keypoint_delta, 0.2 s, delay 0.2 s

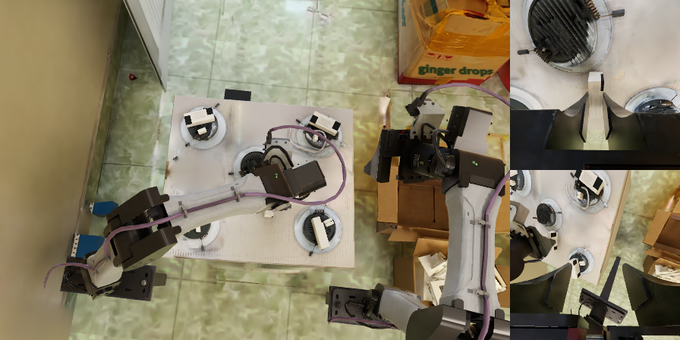R 274 852 230, -38 82 43, 93 35 14, 83. L 38 995 191, 0 94 33, 100 2 -6, 20. Camera 1037, 0 97 25, 100 0 0

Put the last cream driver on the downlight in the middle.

R500500500500500500500500500 L465414559505497496548499504
